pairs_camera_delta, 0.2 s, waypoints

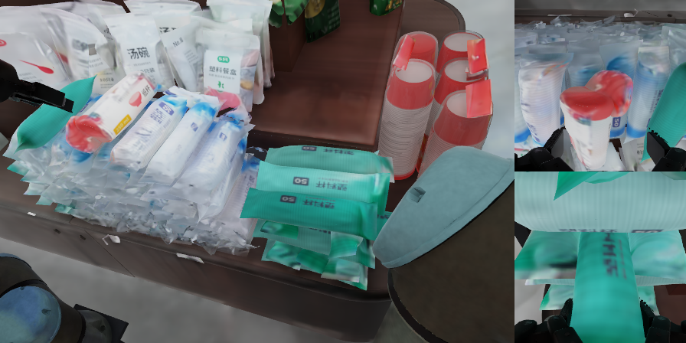R 335 136 860, -51 34 79, 35 -76 55, 68. L -428 -141 765, 29 16 94, -93 -16 31, 88. Camera 965, -17 -62 -77

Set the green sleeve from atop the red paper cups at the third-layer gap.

R: position x=-16 y=-4 z=+6 rotation rx=+0.1 ry=+0.1 rz=+0.0 grip=-40 | L: grip=+1
